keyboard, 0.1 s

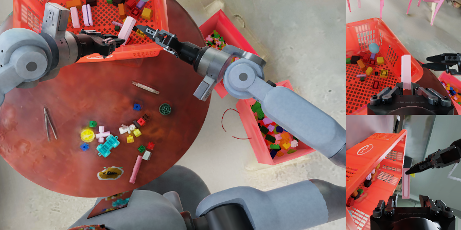R -77 716 360, -83 20 53, -31 -94 -13, 47. L -143 735 343, 46 76 45, 84 -21 -51, 18. Camera 1561, 0 98 18, 100 0 0

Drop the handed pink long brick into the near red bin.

R> x1 L> w1 x18
